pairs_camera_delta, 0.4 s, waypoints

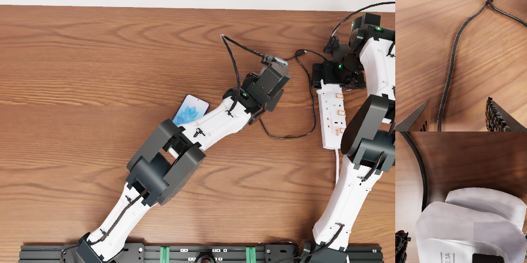R 375 -131 961, -8 27 96, 100 3 7, 90. L 188 -131 935, 33 -37 87, 87 47 -13, 40. Camera 898, 2 -33 -94

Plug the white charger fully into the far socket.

R: position x=+5 y=+11 z=-36 rotation rx=+5.9 ry=+1.8 rz=+0.1 grip=-3 | L: rotation rx=-0.1 ry=+0.0 rz=+0.1 grip=+1
